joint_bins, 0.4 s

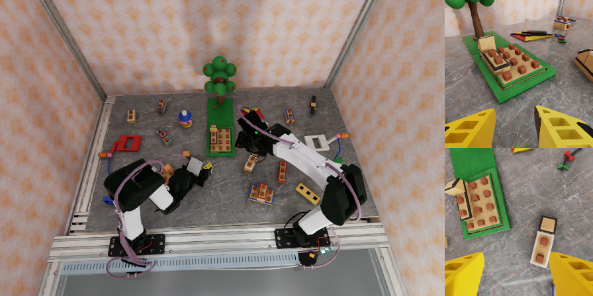R joints 34 86 71 -48 12 50, 318 -127 158, 48 8 -87, -26 -94 -24, 62. L joints -41 107 18 73 -11 -3, 300 53 58, 81 -53 -26, -55 -84 0, 36. Camera -175 4 956, 52 -3 -85, -5 -100 0

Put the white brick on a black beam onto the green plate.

130 149 129 123 136 149 169 128 127 128 127 128 128 101
